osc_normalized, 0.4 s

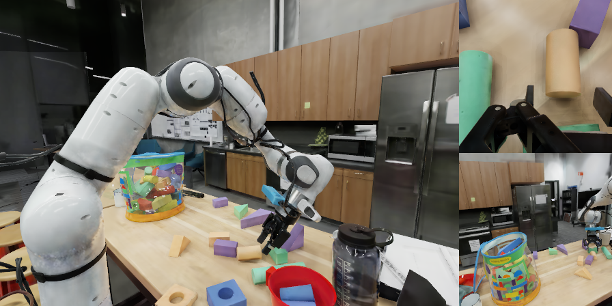R 445 -207 40, -39 48 -78, 80 60 -3, 66. Camera -178 -470 452, 85 51 -15, 51 -86 -3

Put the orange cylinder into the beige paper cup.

[-0.029, 0.035, -0.062, 0.000, 0.000, 0.000, -0.49]
